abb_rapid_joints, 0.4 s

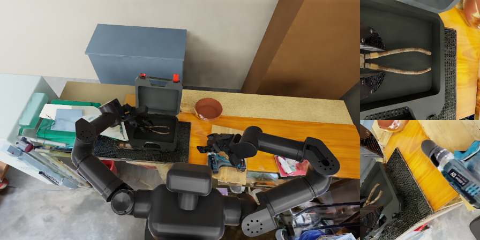R joints -139 -59 130 -138 57 -36 22, 369 -85 198, 37 45 -81, -77 63 0, 78. L joints 76 127 51 -78 53 -3 -55, 508 242 68, 1 -58 -82, -100 0 0, 35. Camera -128 35 1239, 52 2 -85, 7 -100 2
T_ROB_R: MoveAbsJ [-139.0,-59.2,130.0,-137.7,57.5,-35.9,21.9], vmax, fine, tool0;
T_ROB_R: g_MoveTo 78.3;
T_ROB_L: MoveAbsJ [75.7,126.7,51.0,-77.6,52.5,-2.7,-55.3], vmax, fine, tool0;
T_ROB_L: g_MoveTo 34.8;

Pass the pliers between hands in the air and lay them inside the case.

T_ROB_L: MoveAbsJ [78.5,127.9,50.9,-75.3,52.4,-4.6,-54.1], vmax, fine, tool0;
T_ROB_L: g_MoveTo 0.0;
